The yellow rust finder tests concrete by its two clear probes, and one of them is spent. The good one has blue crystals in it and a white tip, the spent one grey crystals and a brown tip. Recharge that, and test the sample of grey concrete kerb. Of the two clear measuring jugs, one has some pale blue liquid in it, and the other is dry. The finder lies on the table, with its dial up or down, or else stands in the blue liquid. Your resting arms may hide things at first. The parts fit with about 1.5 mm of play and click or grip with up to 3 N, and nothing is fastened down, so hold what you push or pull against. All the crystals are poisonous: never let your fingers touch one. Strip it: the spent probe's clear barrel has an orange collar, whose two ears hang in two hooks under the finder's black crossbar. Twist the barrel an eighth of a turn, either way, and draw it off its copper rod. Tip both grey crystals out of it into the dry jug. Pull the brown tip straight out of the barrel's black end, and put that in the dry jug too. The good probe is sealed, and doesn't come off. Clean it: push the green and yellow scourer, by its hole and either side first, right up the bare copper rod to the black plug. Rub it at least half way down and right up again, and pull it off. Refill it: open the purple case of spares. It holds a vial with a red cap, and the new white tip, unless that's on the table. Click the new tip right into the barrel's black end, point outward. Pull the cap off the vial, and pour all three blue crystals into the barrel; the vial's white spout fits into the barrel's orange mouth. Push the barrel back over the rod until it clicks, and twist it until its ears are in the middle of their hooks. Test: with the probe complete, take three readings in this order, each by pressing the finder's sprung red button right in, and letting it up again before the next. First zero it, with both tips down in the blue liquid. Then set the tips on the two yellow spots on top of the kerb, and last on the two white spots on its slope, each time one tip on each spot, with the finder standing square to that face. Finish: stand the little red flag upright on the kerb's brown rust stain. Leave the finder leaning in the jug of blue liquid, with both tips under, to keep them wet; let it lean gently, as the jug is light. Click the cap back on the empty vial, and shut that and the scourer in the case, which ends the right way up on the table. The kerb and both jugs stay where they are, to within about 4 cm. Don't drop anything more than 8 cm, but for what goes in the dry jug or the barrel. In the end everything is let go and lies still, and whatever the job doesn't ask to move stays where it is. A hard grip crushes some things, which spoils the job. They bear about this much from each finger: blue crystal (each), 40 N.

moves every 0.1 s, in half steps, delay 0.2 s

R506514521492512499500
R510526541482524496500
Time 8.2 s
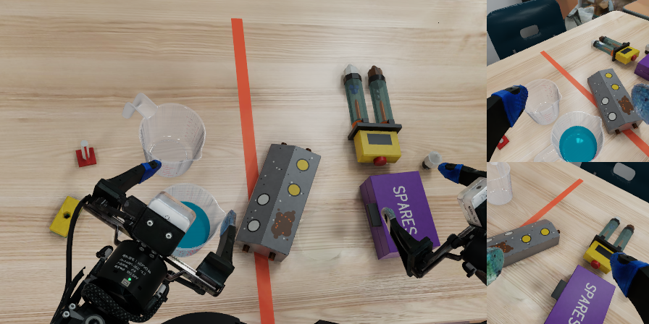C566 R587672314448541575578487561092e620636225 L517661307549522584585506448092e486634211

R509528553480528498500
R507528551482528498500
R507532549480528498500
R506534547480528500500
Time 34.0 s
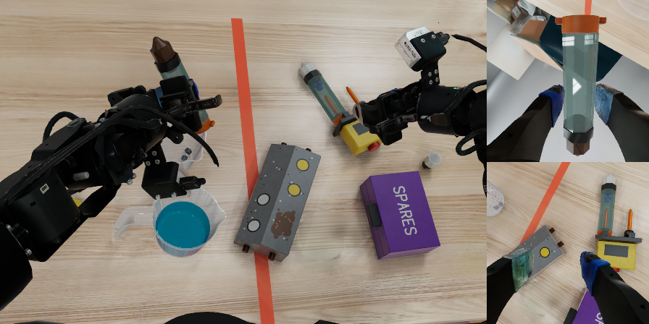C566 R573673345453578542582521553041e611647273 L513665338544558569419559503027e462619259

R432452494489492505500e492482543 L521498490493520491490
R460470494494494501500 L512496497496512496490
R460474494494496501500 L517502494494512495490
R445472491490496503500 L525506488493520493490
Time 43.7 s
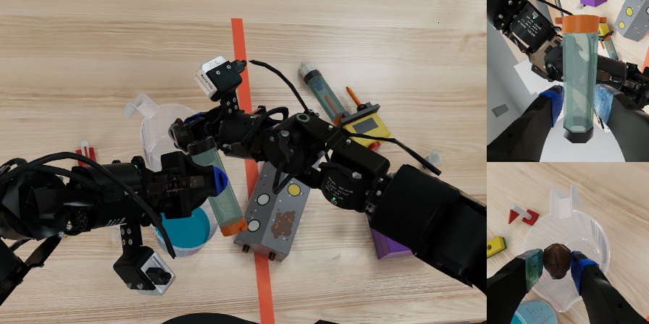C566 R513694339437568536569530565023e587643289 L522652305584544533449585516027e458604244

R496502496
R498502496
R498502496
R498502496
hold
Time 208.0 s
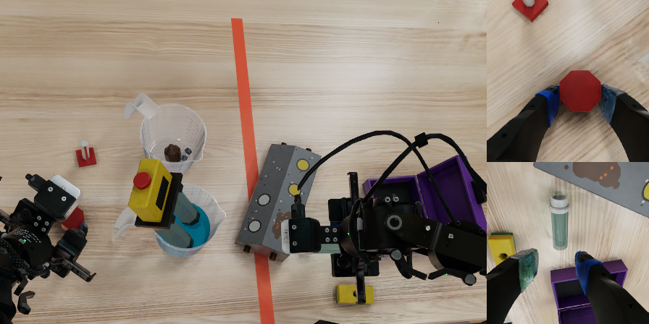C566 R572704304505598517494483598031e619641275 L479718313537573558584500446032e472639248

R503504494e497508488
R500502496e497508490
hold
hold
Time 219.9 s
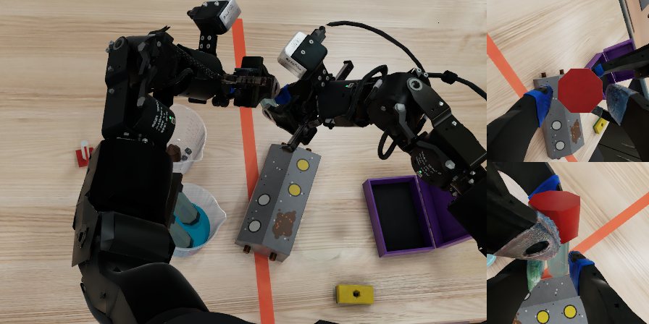C566 R543683345443575532555507583020e606642285 L540678348579558522562431462048e496641282

L421492485497496512500
L423506487497494516500
L421512487496494518500
L443510489497496514500
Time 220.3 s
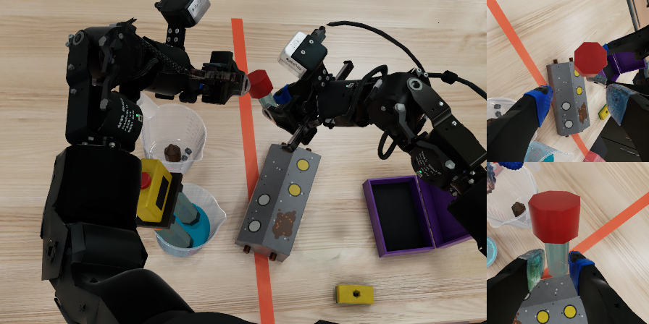C566 R543683345443575532555507583020e606642285 L526675346574563524567435464048e491641280

R522510482495500491490 L443508491497494514484
R543522466488498483490 L433508490496494518484
R552528457486498481490 L417508488496492522491
R535522465489498487490 L440504492497494514500
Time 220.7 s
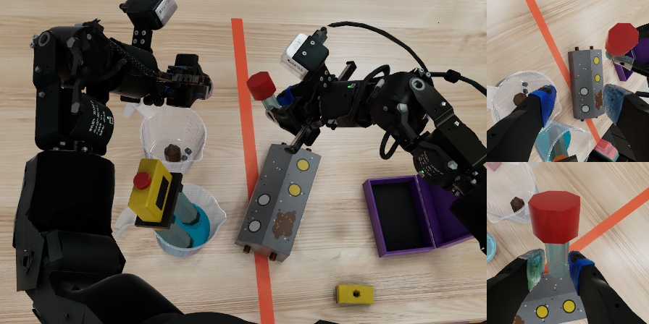C566 R547684343447579529555506583020e607642285 L514677344566571525575442468034e486639277

R539518468491498487490 L442502497497494516500
R554518465490500483490 L432506496496492520500
R568524462486502479490 L416504496494490524500
R543518472491500487490 L442502497494494518500e474476498
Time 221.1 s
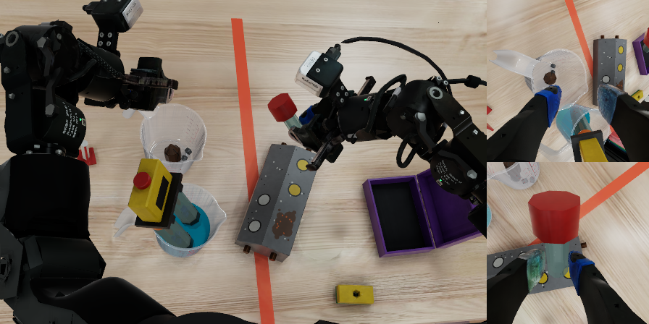C566 R557687338457587524556505583020e612641283 L502678343556578527582450473033e482637276

R542514476493500489490 L448504497494492518500e476476498
R557518469491500485490 L440508496494490522500
R573520469490502481490 L430510497494488526500
R546514476493502487490 L452504500496492518500
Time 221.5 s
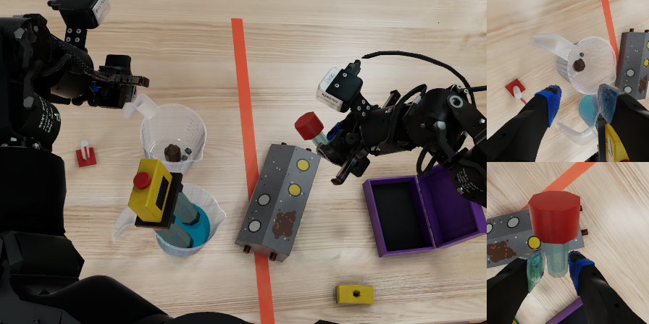C566 R568690333466592520557504582020e618639280 L490679342544586526589460479033e478634276

R544514478495502487490 L466508499497492516500
R559518475493502485490 L464514497494490520500
R573520473492504481490 L460518494492488523500e488486497
R552516479495502487490 L470512497495492516500e488486499
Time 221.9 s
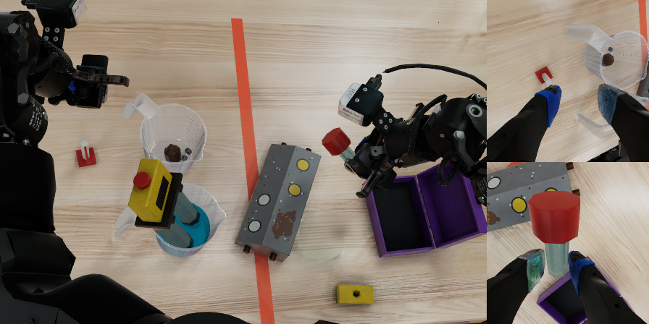C566 R579693329476596516559501581020e622637277 L482682342531592525595471486033e476632276

R546518480497502488490 L481520492494492518500
R558524479498502484490 L487532489494488522500
R566526478496504480490 L493538485494490522500
R546522480495504486490 L498534482495494516500
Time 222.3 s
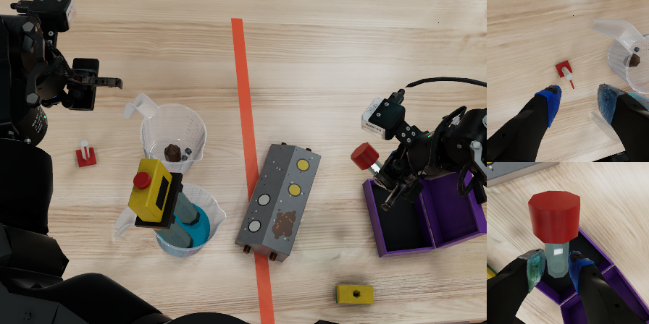C566 R591696327487598515561496579020e626635274 L478685342517595525599484495033e476631275

R534526481497502488490 L508534483495494512500
R532530483499502488490 L513534485497494510500
R530530481499504488490 L518536484495496510500
R524524484499504490490 L516530483495498508500
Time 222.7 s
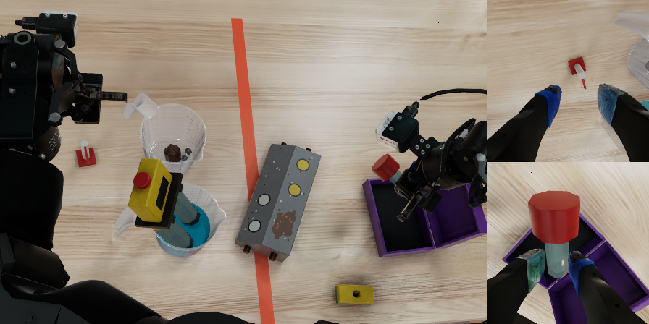C566 R599700324498599515562489578020e628635272 L478692339505597523600494502033e476634273

R517520488499502492490 L513524487497498506500
R515518489 L509520491
R513516487500502496490 L507518491498498504500
R511516487501502494490e497510488 L507516491497498506500
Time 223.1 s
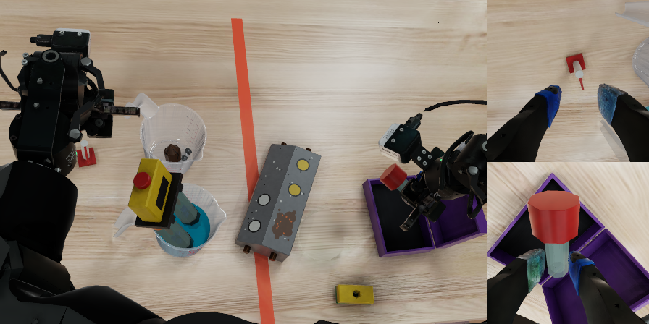C566 R603703323503599516562486577020e628635271 L479696337502598522600497504033e477636272

R511516487499500494490e497510490 L507516491497498506500
R511512491498502496490 L511516491
R507508493 L507512493
R503506492 L503506494
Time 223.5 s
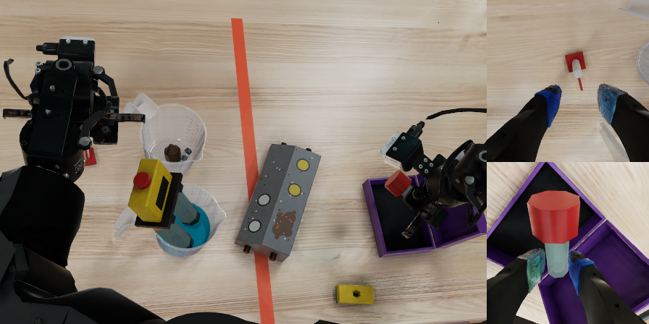C566 R606705322507598516562483576020e628636270 L480698336499598521600500506033e478637272

R501506494 L500504498
R500504496
R501504494
R500502496
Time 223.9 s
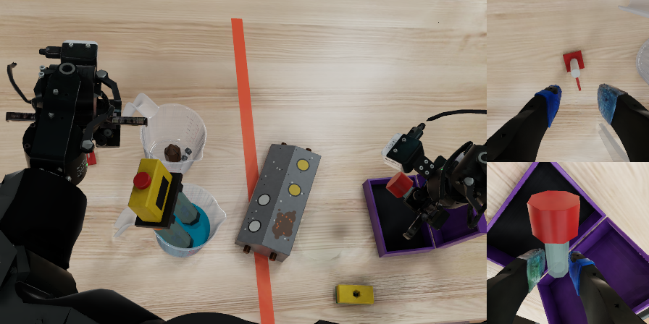C566 R606706322508598516562483576020e628636270 L481699336499598521600500506033e478637272

hold
hold
hold
R500508500504498500490 L500526500498498502500
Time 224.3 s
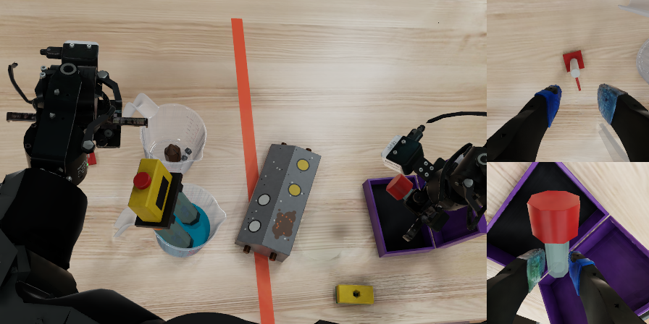C566 R606706321508599515562483576020e628636269 L481699336499598521600500505033e479637272

R500514502506498503490 L500546502
R500514498504498502490 L500548500498496500500
R502508498 L496528502
R500514498 L496522502
R500518500 L498522504
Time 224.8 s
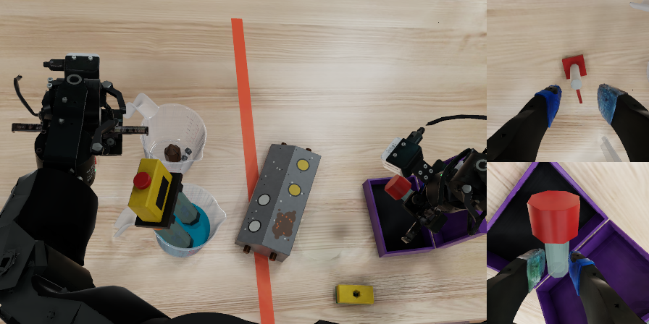C566 R606708321506598519562481576020e628636269 L480708335497598520600501508033e482639274

R498520498 L500520504
R498516496 L497514506
R498516498 L497506506
R498516498 L497500506
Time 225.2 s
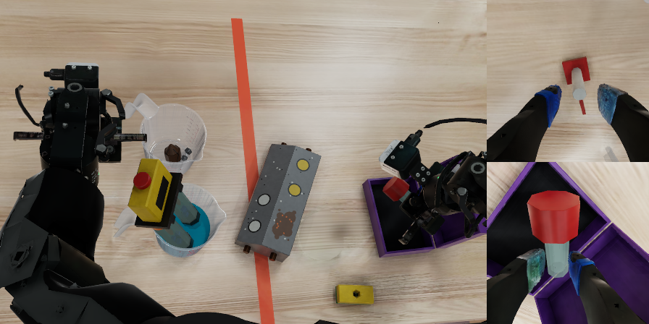C566 R606711322507598519562481576020e627637269 L480712335497598519600501508033e484640275

R498518496 L499496506
R498516498 L499496506
R498512498 L500496504
R498506498 L499496506500500500468
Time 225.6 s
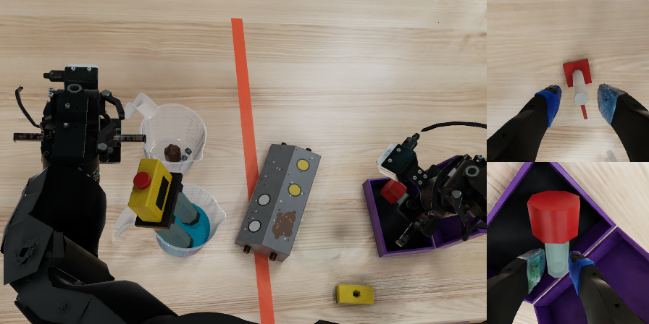C566 R606714322507598519563481576020e626638269 L480713335497598519600501508033e485640276

L500496504500500500468
L500498502500500500482
L500500500500500500492
L498500498500500500492
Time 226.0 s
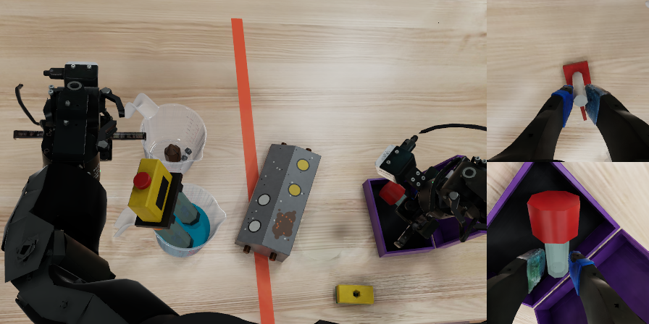C566 R607714322507598519563481576020e626639269 L480712336497598519600501508010e485640276

L500500498500500500492
hold
hold
hold
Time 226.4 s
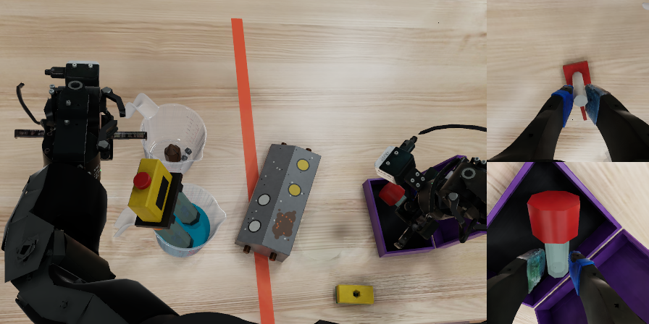C566 R606714321507598519562481576020e626639269 L481712336498598520600501508010e485639276

hold
R500502500502500500514 L493472509500502500492
R500500500502500500508 L484444521500504502492
R500500498500500500506 L480444522
L489440531504510502492
L495436532502516504492
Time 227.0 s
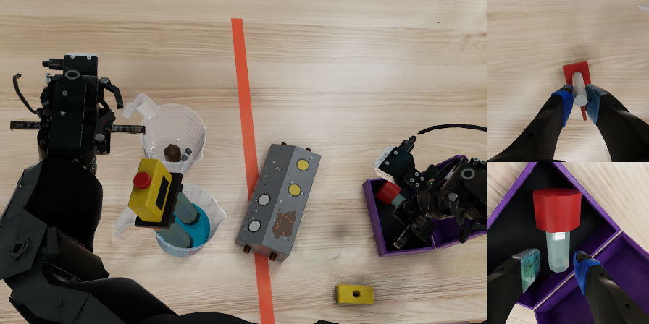C566 R606714322506598520562481576028e626639269 L479705339497598519600502506010e483637277

L494428540503518506492
L513430533503524506492
L530434527503528506492
L528450519503524506492
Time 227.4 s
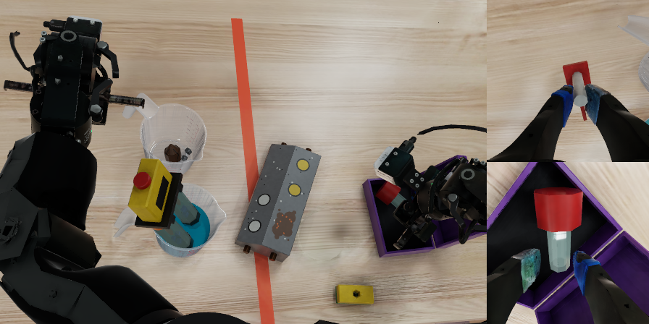C566 R606715321506598519562481576028e626639269 L481692344497598520599505491010e482633280

L537460512503524506492
L550464505501528506492
L548468506502526502492
L552474501502524502492
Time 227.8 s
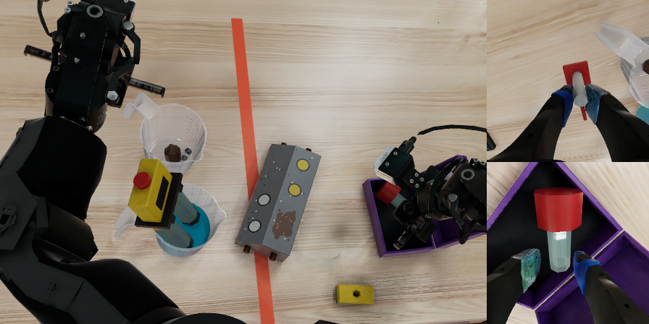C566 R606714321506598520562481576028e626639269 L488685346497598521597508476010e481631282

L565480492502524502492
L575482491502526500492
L574490487500524498492e501492508
L572496481498522498492e501492508
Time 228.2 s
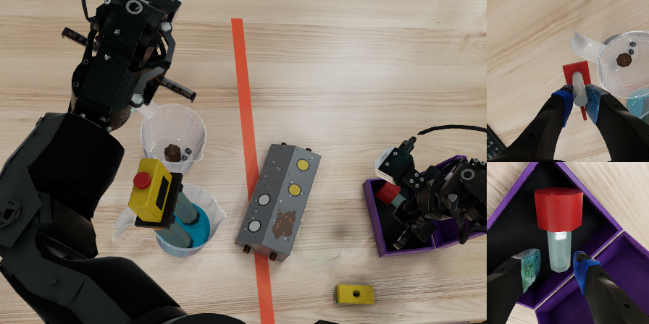C566 R606714321506598520562481576028e626639269 L501680345501597523590509458010e482631283

L570496478500522502492
L570496478500518498492
L577504473498518496492
L571510469498516498492
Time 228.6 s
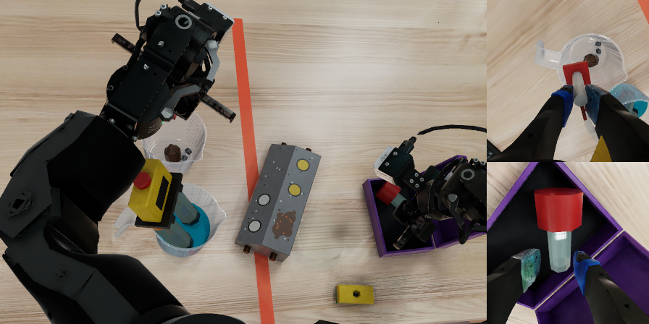C566 R606714321506598520562481576028e626639269 L515679341505597522584508446010e484631284

L570518460496514498492e509498507
L568520458496514496492e507496509
L562520462498514500492
L561516466498510498492
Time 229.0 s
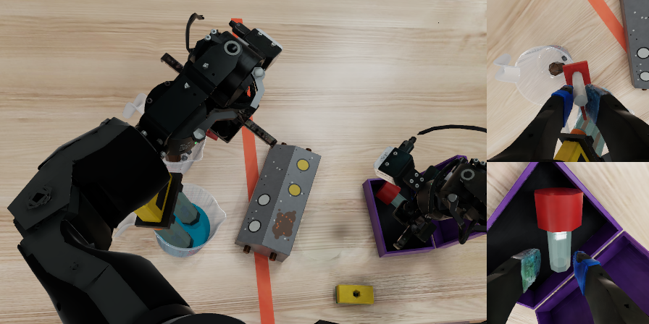C566 R606714321506598520562481576028e626639269 L528683333508598518579505438010e487633285

L564522458496510496492
L559528453496508498492
L557532449496506498492
L555534447496506496492
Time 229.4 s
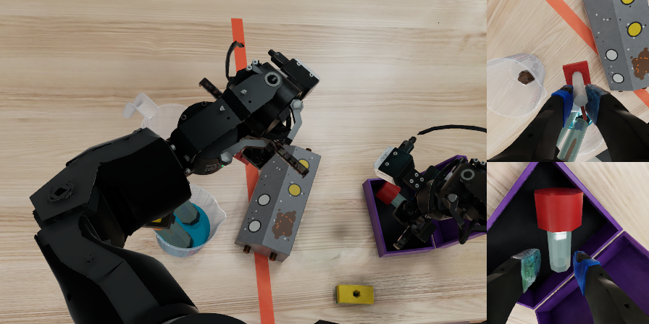C566 R606714321506598520562481576028e626639269 L538686328510598518576504435010e490635285

L551536447496506498492
L545536448
L539532453
L530528459
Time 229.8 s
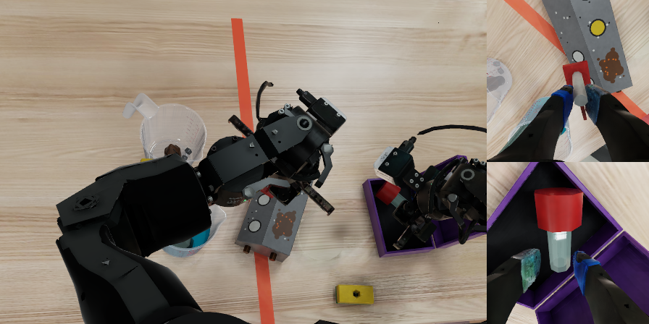C566 R606714321506598520562481576028e626639269 L547692319512598516574502433010e494639283

L525522468498502498492
L521516474
L514512481
L509514489e510518483
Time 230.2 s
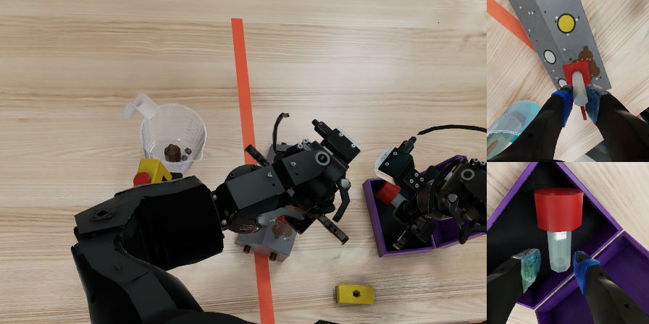C566 R606714321506598520562481576028e626639269 L552697312513598515573501432010e496642281

L507516495e510518481
L505518492
L500518498
L500516500
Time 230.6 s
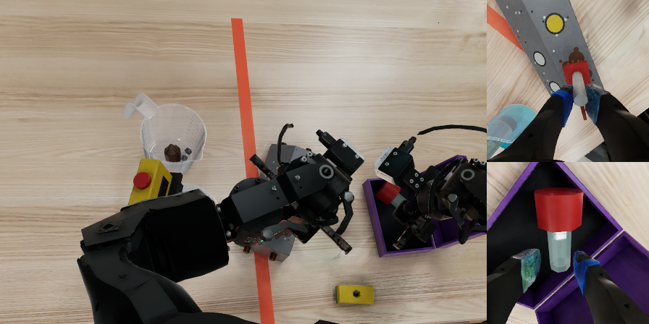C566 R606714321506598520562481576028e626639269 L553699311513598515573501432010e498644279

L500516500
L502510498
L502504498e505508490
Le505508490
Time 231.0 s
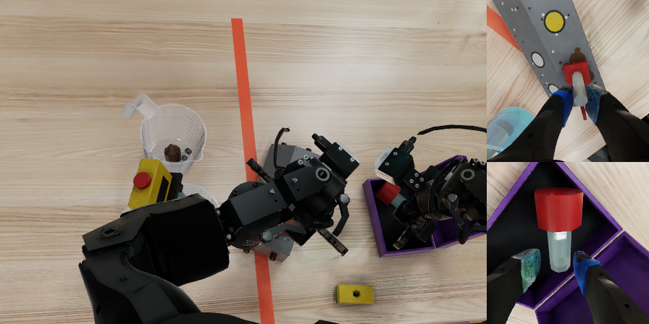C566 R606714321506598520562481576028e626639269 L552702311513598515574501432010e498645278

L502502496
hold
hold
hold
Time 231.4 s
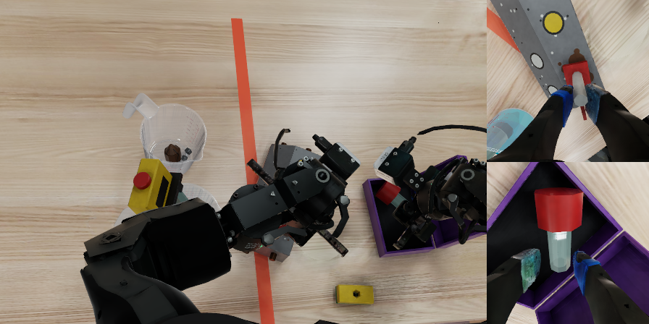C566 R606714321506598520562481576028e626639269 L553702311513598516573501432010e499646277

L500502498500500500522
L500500500500500500522
L500500500500500500516
hold
hold
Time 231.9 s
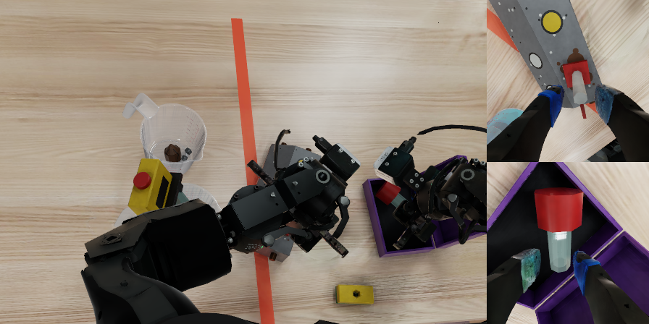C566 R606714321506598520562481576028e626639269 L553702311513598515573501432030e499646277

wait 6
R500470500 L496464498
R500442500 L493426493
R489426489500484500500 L498420524497500486500
R476424476498468500500 L497434554494498475500
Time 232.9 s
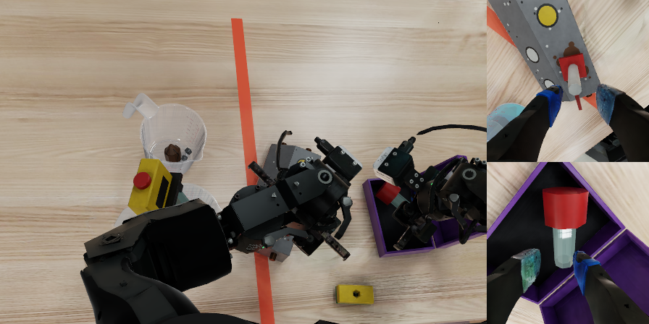C566 R606710320506598518561482577028e628637268 L553696308513598513573500431030e498645278

R462446458496464500500 L482458569492496481500
R456464452496468500500 L475472570489500487500e486460539
R456476450494472499500 L476480564491502491500e490456541
R457486448494474497518 L478488546
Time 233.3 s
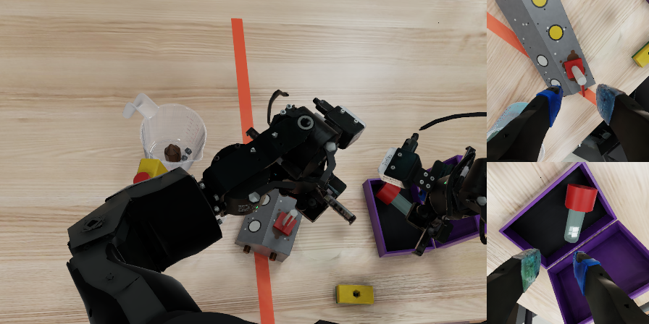C566 R599698314503598518544483588028e633632266 L553687317528596503570481431030e496641282

R455494446494474497518 L488496517
R451498441490474499510 L496500504
R465498463494484499500 Le491482511
R465506465494482499500 Le489480511
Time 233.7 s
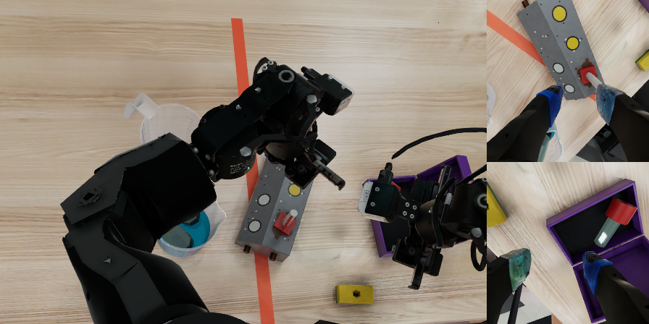C566 R591696303502599513528487595045e633632265 L550685323529596503570481431030e495637286

R464514456492480497500 L491500507
R458516450490478499500 L496498504
R469512463492482499500
R480516474492486497500
